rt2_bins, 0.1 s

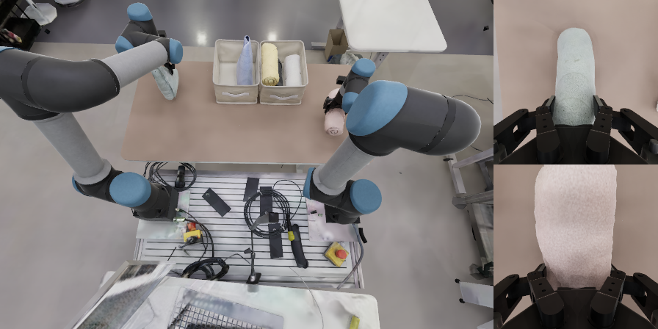R 434 -406 74, -1 0 -100, -18 -98 0, 67. L 586 406 142, -1 1 -100, 10 -99 -1, 49. Camera -187 5 1000, 35 0 -94, 3 -100 1

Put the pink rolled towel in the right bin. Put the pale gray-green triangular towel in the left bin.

0 128 128 133 128 128 128 175 128 128 132 128 128 128 227
